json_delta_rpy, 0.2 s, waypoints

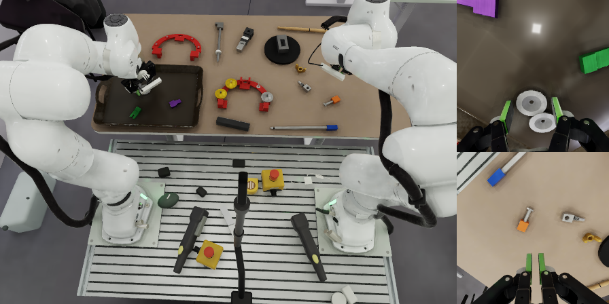R 412 -342 150, 7 -5 -100, 55 83 0, 12. L 418 378 19, -1 0 -100, -74 67 1, 60. Camera -313 9 1073, 41 2 -91, 4 -100 -1

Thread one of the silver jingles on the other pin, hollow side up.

{"right": {"position": {"x": 0.1, "y": 0.0, "z": 0.0}}, "left": {"position": {"x": 0.3, "y": -1.0, "z": -3.9}, "rotation": {"roll": -0.1, "pitch": -0.1, "yaw": 0.1}}}
